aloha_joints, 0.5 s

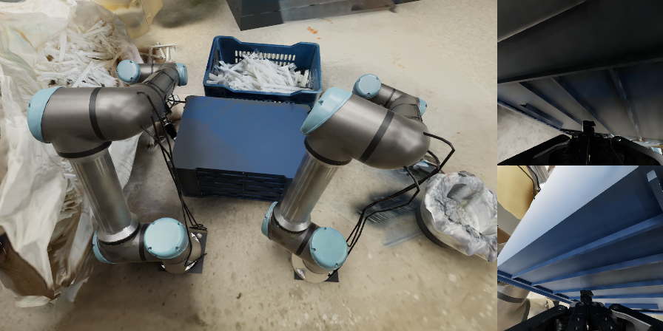R joints 61 -73 102 -61 -79 61, 349 -223 160, -64 57 -51, 70 16 -69, 0. L joints 96 -65 94 -63 -118 -97, 377 287 142, -69 -54 -48, -47 -16 87, 0. Camera -191 6 1010, 49 1 -87, 6 -100 2
[1.674, -1.126, 1.648, -1.096, -2.059, -1.697, 0.00, 1.065, -1.271, 1.776, -1.056, -1.379, 1.065, 0.00]

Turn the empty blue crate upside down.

[1.670, -1.111, 1.638, -1.102, -2.066, -1.697, 0.00, 1.070, -1.253, 1.768, -1.065, -1.370, 1.067, 0.00]
